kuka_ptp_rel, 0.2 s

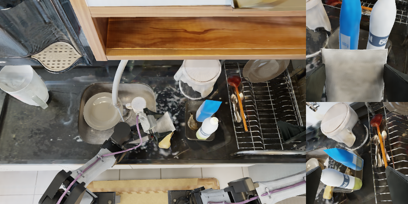R joints -75 105 122 -84 -74 -34, 235 -510 543, 96 14 -25, -1 -85 -53, 87. L joints -37 87 41 46 32 -2, 294 -105 392, 35 -94 0, -93 -35 4, 74. Camera 35 -47 1291, 36 -1 -93, -2 -100 0

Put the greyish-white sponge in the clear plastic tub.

R: GRIP(86.7)
L: PTP_REL {A1 -1.13, A2 8.33, A3 5.52, A4 6.03, A5 3.59, A6 -1.72}
L: GRIP(32.1)
